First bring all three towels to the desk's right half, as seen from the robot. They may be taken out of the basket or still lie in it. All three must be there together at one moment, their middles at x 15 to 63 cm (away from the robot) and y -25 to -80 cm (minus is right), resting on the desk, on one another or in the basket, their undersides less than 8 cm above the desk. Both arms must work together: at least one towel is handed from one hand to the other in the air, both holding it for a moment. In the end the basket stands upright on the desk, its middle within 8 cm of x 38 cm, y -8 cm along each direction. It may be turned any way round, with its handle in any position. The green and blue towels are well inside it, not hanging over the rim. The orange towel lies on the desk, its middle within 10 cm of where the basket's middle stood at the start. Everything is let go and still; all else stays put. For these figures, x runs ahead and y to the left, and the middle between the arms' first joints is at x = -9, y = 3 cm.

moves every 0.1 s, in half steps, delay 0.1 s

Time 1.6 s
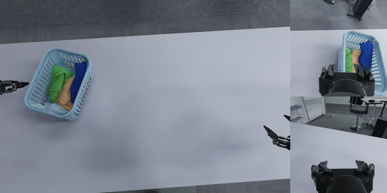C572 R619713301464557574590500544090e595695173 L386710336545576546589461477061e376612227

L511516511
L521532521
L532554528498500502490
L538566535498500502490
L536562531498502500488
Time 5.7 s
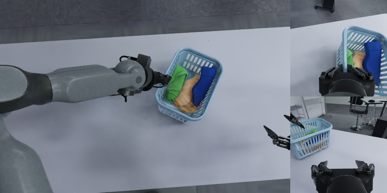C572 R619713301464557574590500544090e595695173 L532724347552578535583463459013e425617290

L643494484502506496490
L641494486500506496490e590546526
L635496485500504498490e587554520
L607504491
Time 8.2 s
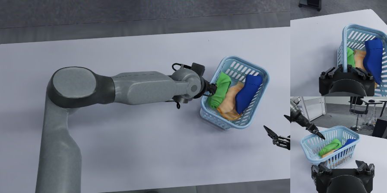C572 R619713301464557574590500544090e595695173 L575730341556577532580461454014e454635297

L500500500500500500487
L492476501
L482452503
L448448504500496500490
L424458503500494498490
L388480498500492498490e391488477
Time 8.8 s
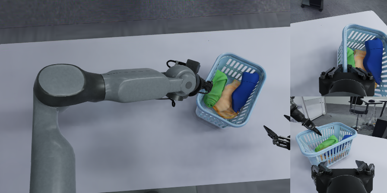C572 R619713301464557574590500544090e595695173 L566724342554577533581462456014e447631296

L372490495500492498490e380490466
L364494495500492498490
L368490493500494498490
L370490495500492498490
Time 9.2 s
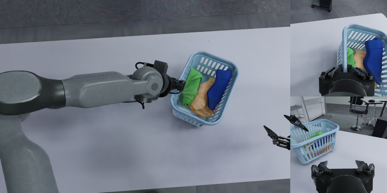C572 R619713301464557574590500544090e595695173 L539724342552577536584461461014e424628289

L374492495502492498490
L406502496
L434512496500496500490
L464522498
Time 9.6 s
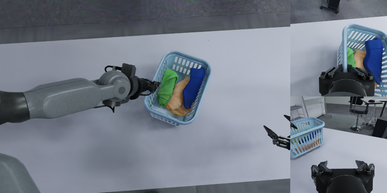C572 R619713301464557574590500544090e595695173 L515725341550577539586462465014e407626279

L478530501
L494518502
L498502504
L502496504502500498528
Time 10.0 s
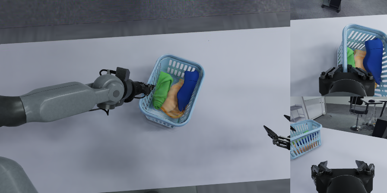C572 R619713301464557574590500544090e595695173 L511730340550577539586461466014e405627277

L502496504502500498528
L500496502500500500523
L500498500500500500506
hold
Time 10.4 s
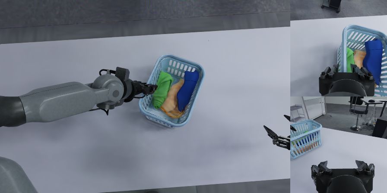C572 R619713301464557574590500544090e595695173 L511730341551577539585461466040e404627277

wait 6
L494480496
L487458491
L477426482
L472408474
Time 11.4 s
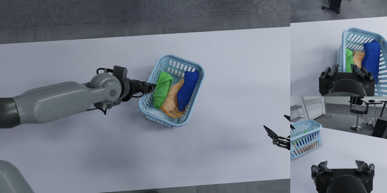C572 R619713301464557574590500544090e595695173 L509724340550577539586461466040e402624275

L508410464498502506514
L547424457495504512514
L593462452495508516521
L609496457495506518513
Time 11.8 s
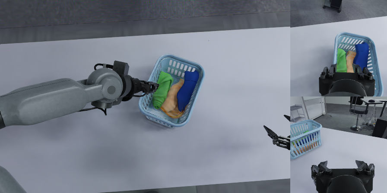C572 R619713301464557574590500544090e595695173 L512708333546581537588466467054e402615274

L611516455495506518516
L601518463495506518510
L574516471495504514510
L553510484497502508505
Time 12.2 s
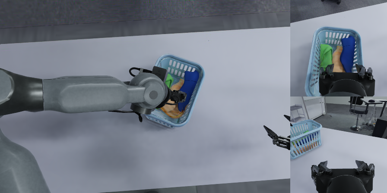C572 R619713301464557574590500544090e595695173 L533710325536587533590476464072e422612288

L522508494e525518514
L510504497e506518504
hold
hold
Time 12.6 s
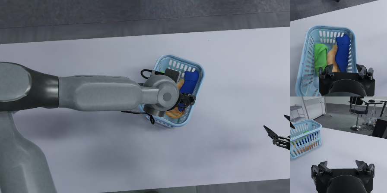C572 R619713301464557574590500544090e595695173 L537711323535588532591478464075e429614291

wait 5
L503522508
L507544515
L511572521498498502500
L512586527
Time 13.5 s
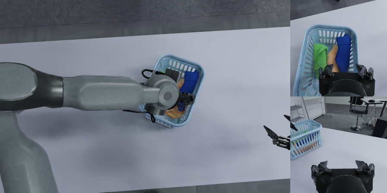C572 R619713301464557574590500544090e595695173 L538717326534588532591478464075e430618292

L510582525e525566510
L509572521e520560507
L509558515500500502500
L505548512
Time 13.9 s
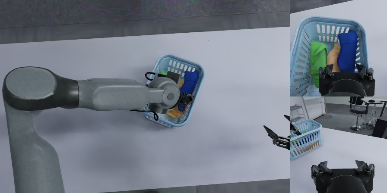C572 R619713301464557574590500544090e595695173 L540732331533589532591479465075e435628294

L501544510502500504500
L497542508502498506500
L500524504502500504460
L500510500500500502460
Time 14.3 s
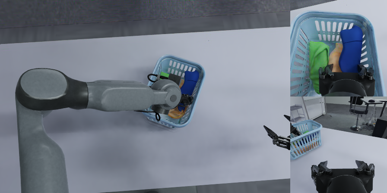C572 R619713301464557574590500544090e595695173 L541740332531589533592482465070e439632295

L500502500500500500460
L502502498500500500460
L502500498500500500460
L502500498500500500460
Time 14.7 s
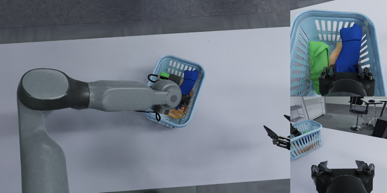C572 R619713301464557574590500544090e595695173 L540740333530589533592482465055e440633295

hold
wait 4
R489486507496490494500 L494484498
R479472515495478488500 L490466495
R460448527492460477500e637432515 L488448499502502500490
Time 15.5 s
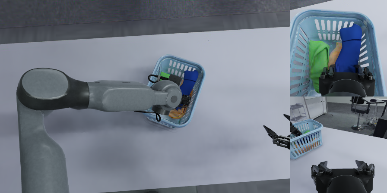C572 R618712301462559572588499547090e600693174 L540739332530590533592482465055e439631295

R450436535488448471500e676398536 L492440501504504500490
R441434538484440463500 L492430501508506503490
R437434542482436463500 L492420499510508503490
R433436548484436463500e659344637 L492408501514512505490e473458490
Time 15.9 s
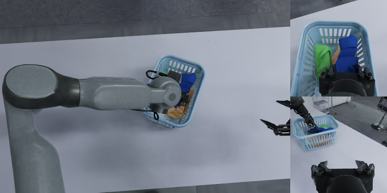C572 R607700307453572551565490575090e628676184 L538727332529589535591485462055e435624294

R432438554486436463500e636316656 L488402503516514507490e473456488
R420448555496438470500 L485408509522518507490
R410448562509440481500 L477414514529522510490
R403454568517444487500 L469428518533528514490
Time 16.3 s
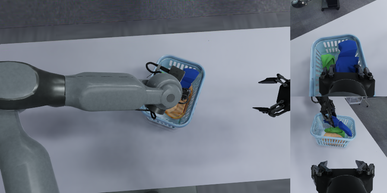C572 R591688317451583526525484596090e651647211 L535709333529585543587496450055e430615292

R401460569519446489500 L465438520535532516490
R397472567517446489500 L463446520535530516490
R397480565517448489500 L463448518535528516490
R395490563515448489500 L467456516531526514490e482438471
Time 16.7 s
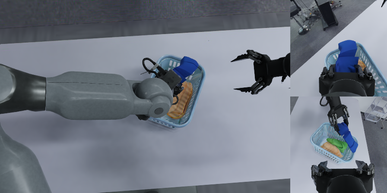C572 R570679331446582519486469594090e652621234 L528696338530576558573520435055e425605287

R393492565515448489500 L469460514527524514490e486434471
R402492561515452491500e427428623 L473468514521518511490
R408492554515456493500e428452609 L479478511516512507490
R433496540508470495500 L488488505508506505490
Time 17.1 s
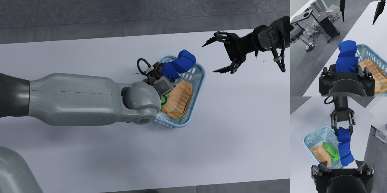C572 R550676343445583509454460579090e641601257 L523689340534567566560538430055e422595283

R454498527506480494500 L494494502e511472493
R477500512502490498500 L500496500e512474495
R492502505
hold
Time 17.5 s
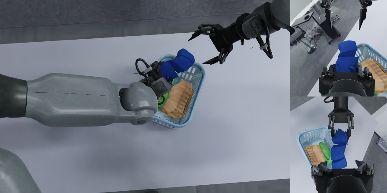C572 R542675348445584506443458571090e634597267 L522688341534567566559540430055e422592281

hold
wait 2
R484518497
R470534494
R455554489
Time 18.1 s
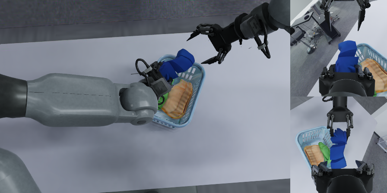C572 R540677348445583506444458571090e633598268 L522688341534567566559540430055e422592281

R447566488
R451566487
R457560489
R466550494
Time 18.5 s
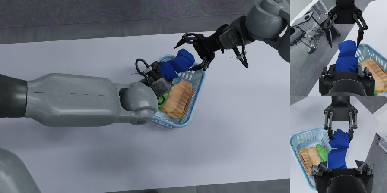C572 R531688347445583506444458571090e630599273 L522688341534567566559540430055e422592281

R470544494
R482526495500500498460
R494512496500500498460
R498502498500500500460
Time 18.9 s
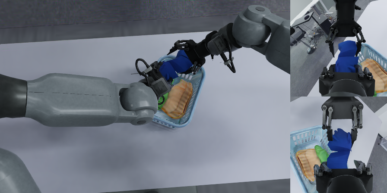C572 R526695346446584506443459571071e627600277 L522688341534567567559540430055e422592281

R500500500500500500460
R500502500500500500460
R500502500500500500460
R500500500500500500460
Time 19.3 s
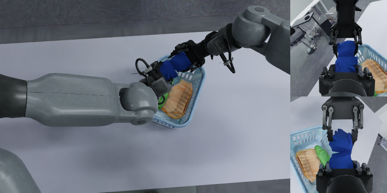C572 R526695346446584506443458571058e627600277 L523688341534566567559540430055e422592281

hold
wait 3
L498502500500500500535
L498502500500500500535
L498500502500500500530
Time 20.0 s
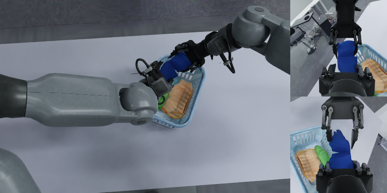C572 R526695346446584506443459571058e627600277 L523688341534567566559540430068e422592281

L500498502500500498512
hold
hold
hold
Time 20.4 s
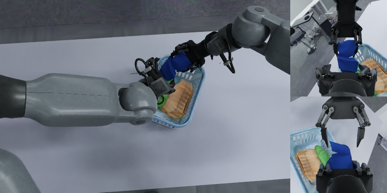C572 R526695346446584506443459571057e627600277 L522688341534566567559540430089e422592281

hold
R521498513502496494490 L495492484490492495500
R542494527503492490490 L490484467479484491500
R578484535505486480490 L503506458467474486500
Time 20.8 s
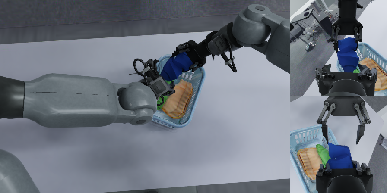C572 R529695347448585504441460570056e627600277 L521688338533570564563534430089e421592281

R604480533508482472490 L513538457459466481500e513512513
R612474498508480468490 L525576456451464479500e526536530
R613476462508478468490 L531592460451462479500
R607476435508478470490 L531594464453464479500
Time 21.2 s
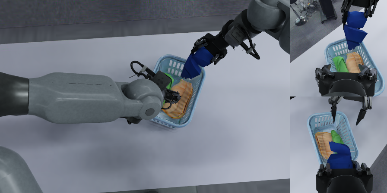C572 R550692348466594502424471558055e627596274 L523699328530583547581504442089e422596283

R605478427508478472490 L529586464455466481500
R595478428506480474490e553504429 L522562477467474486500
R587480434506482476490 L517542485479484491500
R560486450505486484490 L510518495490492495500
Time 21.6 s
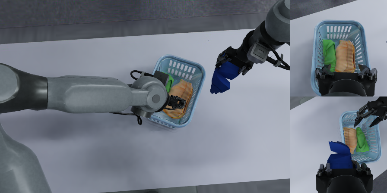C572 R571689334486599502411487544055e636594262 L528715321532590529590480462089e424608288

R540490465505492490490 L506504500e492528501
R521494483e508488476 L504496502e492522499
R504496494e499484490
hold
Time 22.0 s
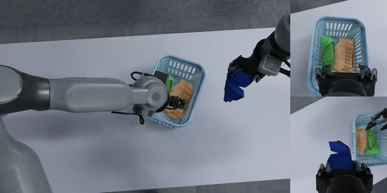C572 R579688329493600504408492540055e640595255 L529717321533591527591478465089e424613289

hold
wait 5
L511522511
L520542523498498500500
L538572537496496502500
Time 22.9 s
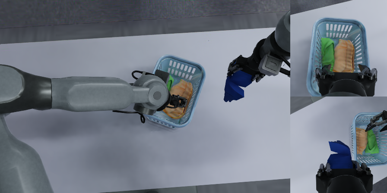C572 R578687329493600504408492539055e640594255 L530718323533591527591478465089e426615290

L545590551496496504500
L537588545e553582522
L522578538e533576510
L514570523
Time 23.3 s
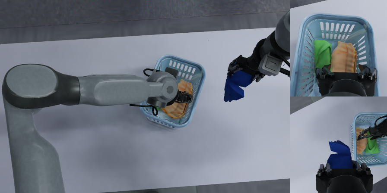C572 R578687329493600504408492539055e640594255 L537734331531592526592479467089e437626294

L513566513
L507560511500498504490
L511554511502498506490
L511542509502500506489
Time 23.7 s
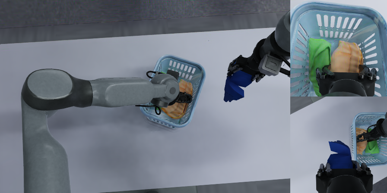C572 R578687329493600504408492539055e640594255 L540746334529592526592480468084e442635295

L504538504502500506494
L500524502
L498516496
L496512494
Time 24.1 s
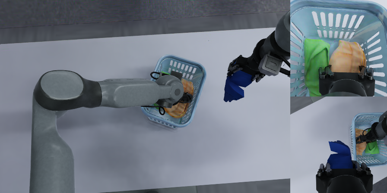C572 R578687329493600504408492539055e640594255 L541751336527592528593483468076e446638296

L496510494
L496508494
L496508494
L498508494
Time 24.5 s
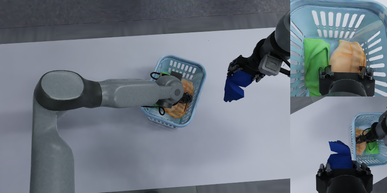C572 R578687329493600504408492539055e640594255 L541751336527592528593483468076e447638296

L498506496
L498504496
L498502496
L500502496
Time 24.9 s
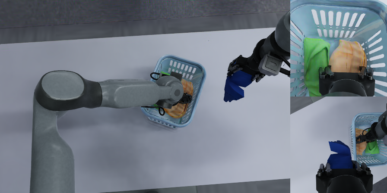C572 R578687329493600504408492539055e640594255 L541752336527592528593483468075e447638296

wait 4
L500502498500500500495
L500502498500500500495
L500500498500500502494
L500500498500500502494
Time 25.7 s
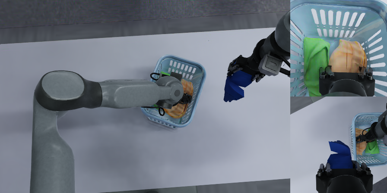C572 R578687329493600504408492539055e640594255 L541752336526592528593483468073e447638296

L500500500500500500494
L500500500498500500494
L500500500498500500507
hold
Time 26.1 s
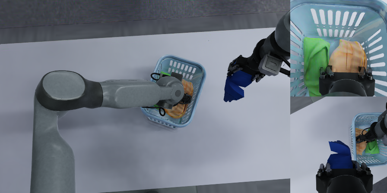C572 R578687329493600504408492539055e640594255 L541752336526593528593484467070e447638296

L496474502
L494448502
L491414507504500498500
L495392512506500496500
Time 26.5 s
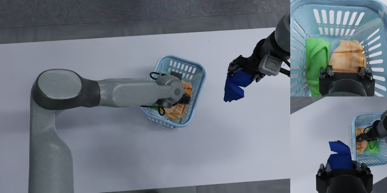C572 R578687329493600504408492539055e640594255 L539747334525593526593484468070e445634296

L494372506508498497500
L492358501510498497500
L494350500510500495500e445446482
L494350498510500495500e445454480
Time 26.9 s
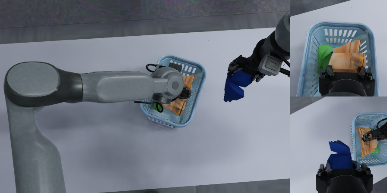C572 R578687329493600504408492539055e640594255 L535724334524592530594485468070e437622294

L496358496510500495500
L496364498510502495500
L496398502508500497500
L498426504508500497500e481488491
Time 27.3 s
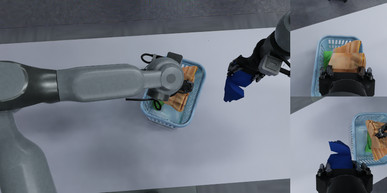C572 R578687329493600504408492539055e640594255 L533700332526590534594485468070e429613291

L504460502e488504495
L506478504
L506486506
L506486506
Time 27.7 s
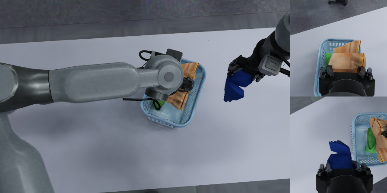C572 R578687329493600504408492539055e640594255 L532695332526590536593485467070e426612290

L506486506
L506486506
L504490506
L502492504
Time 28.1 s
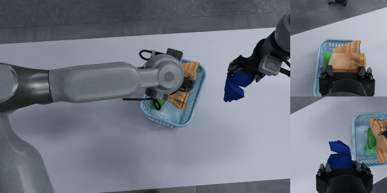C572 R578687329493600504408492539055e640594255 L533694332527589536593485467070e426612290

L500496502
hold
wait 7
L476500500498496502500
L450500501498492504500
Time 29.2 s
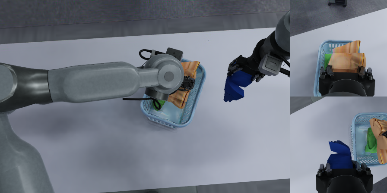C572 R578687329493600504408492539055e640593255 L532693332527589537593485468070e425611289

R480502501498500498490 L408500502498488506500
R460504499e462454527 L382502498496486506500
R430506499497498492490e432434552 L364504497495482508500e408506442
R416504498495498486490 L362504495495482508500e412506434
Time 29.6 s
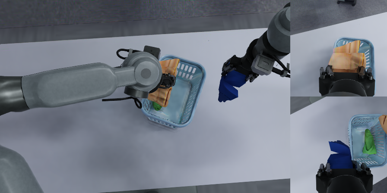C572 R572688329493600503409492540055e635589259 L512693333520590538597488477070e413611282

R392506499495494486490 L362508493496484506500
R384512500493494485490 L360510496495482508500
R386532498493496485490 L362528495495484508500
R396550499495496486490e372480580 L368540495496486506500
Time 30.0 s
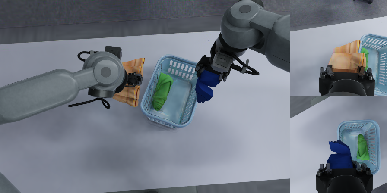C572 R552689328502600499408502540055e616579273 L484694333511592537599492490070e396612267

R422580495497496490490e397504569 L372562493496488504500e447514428
R448598496497496492490 L380576494496490504500e456514435
R478618493496498494490 L380584492496490504500
R492628493 L382588494496490504500
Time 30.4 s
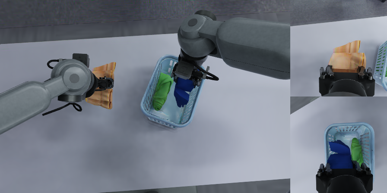C572 R537704329507600498408507538055e598581286 L459705333506593537600495497070e386616253

R501626492 L382592492494490504500
R502620494e487576543 L384590494496490504500e482508463
R504602500e492572536 L382588494496490504500e488502469
R502590500 L378586496496490506500
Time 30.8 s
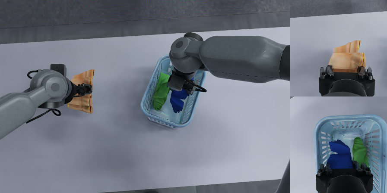C572 R537727329509600498408509537055e593592295 L436723333502593536600496503070e381620244

R507576513 L393582507496490504500
R511568515 L413584512496490504500
R511564519 L446574534498494502500e523500552
R511564519 L473570550e535498575
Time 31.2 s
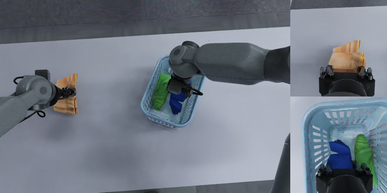C572 R537741332508600498408509538055e591602299 L418738336499594535600498509070e380623244

R511558517 L483556545
R511552515 L486550529
R505532508498502500517e502532506 L490536503496500502520
R504514502498502500517e506518502 L495522492496500502520
